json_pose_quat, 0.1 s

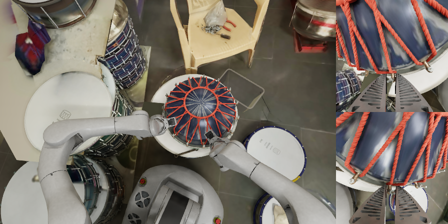R 526 -75 125, 37 0 -93, 82 -47 32, 24. L 500 239 122, 36 4 -93, -73 -61 -31, 23. Base. Camera 269 12 1204, 26 21 -94, 44 -90 -8
{"right": {"position": [0.526, -0.075, 0.125], "rotation": [0.096, 0.843, 0.505, 0.160], "gripper": 0.024}, "left": {"position": [0.500, 0.239, 0.122], "rotation": [0.099, -0.882, 0.432, -0.158], "gripper": 0.023}, "base": [0.000, 0.000, 0.000]}

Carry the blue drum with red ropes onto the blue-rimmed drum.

{"right": {"position": [0.526, -0.078, 0.134], "rotation": [0.094, 0.843, 0.503, 0.167], "gripper": 0.000}, "left": {"position": [0.500, 0.237, 0.134], "rotation": [0.107, -0.880, 0.435, -0.159], "gripper": 0.000}}
